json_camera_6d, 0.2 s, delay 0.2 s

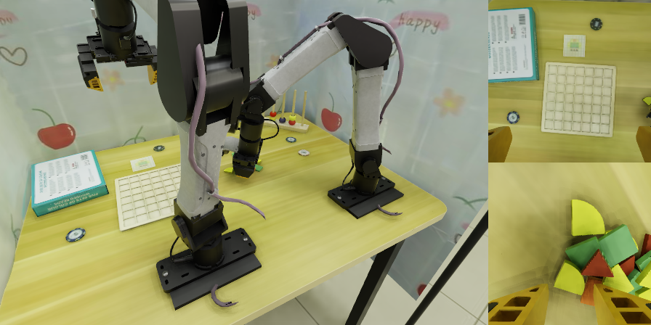R 1 21 776, -12 69 72, 21 -69 69, 34. L -250 -172 549, -25 51 82, 87 -26 42, 94. Camera 474, 0 -83 -56
{"right": {"position": [0.001, 0.021, 0.776], "rotation": [-0.971, -0.230, 0.064, 0.209, -0.690, 0.693], "gripper": 0.034}, "left": {"position": [-0.250, -0.172, 0.549], "rotation": [-0.431, -0.820, 0.377, 0.867, -0.260, 0.425], "gripper": 0.094}}

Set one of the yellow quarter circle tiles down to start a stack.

{"right": {"position": [0.002, 0.030, 0.781], "rotation": [-0.973, -0.214, 0.087, 0.213, -0.687, 0.695], "gripper": 0.033}, "left": {"position": [-0.250, -0.172, 0.549], "rotation": [-0.431, -0.820, 0.377, 0.867, -0.260, 0.425], "gripper": 0.094}}
